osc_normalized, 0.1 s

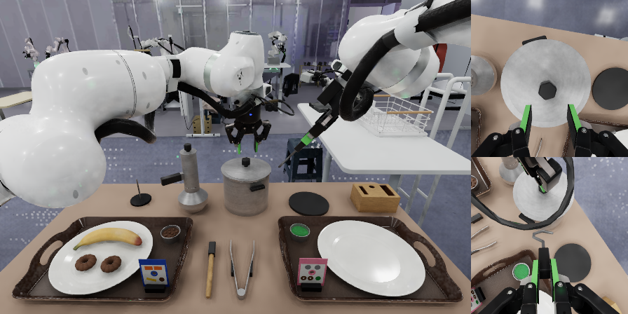R 567 -204 292, 28 51 -81, 87 -49 0, 17. L 648 -36 225, 23 1 -97, 16 -99 3, 50. Camera -102 -24 555, 90 3 -43, 3 -100 -2

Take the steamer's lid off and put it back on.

[0.003, -0.006, -0.006, -0.006, 0.000, -0.003, 1.00, 0.007, 0.002, -0.006, 0.009, -0.009, -0.004, -0.12]
